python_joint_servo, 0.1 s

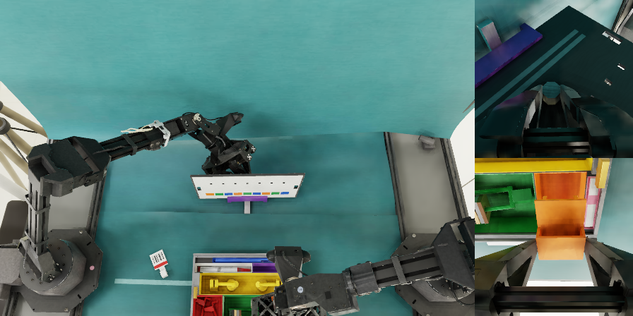R joints 12 11 16 10 61 97, -109 -91 104, -13 2 -99, 0 -100 -2, 47. L joints 43 30 0 -59 63 -5, 219 -2 107, -46 -63 -62, 0 -70 72, 17. Camera -147 -4 1031, 42 3 -91, 2 -100 -2
right.servo_j([0.209, 0.191, 0.280, 0.166, 1.062, 1.689])
right.gripper.move(0.047)
left.servo_j([0.753, 0.528, 0.007, -1.033, 1.106, -0.079])
left.gripper.move(0.017)

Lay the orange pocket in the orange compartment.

right.servo_j([0.200, 0.201, 0.286, 0.170, 1.053, 1.681])
right.gripper.move(0.035)
left.servo_j([0.766, 0.528, 0.009, -1.018, 1.105, -0.091])
left.gripper.move(0.000)
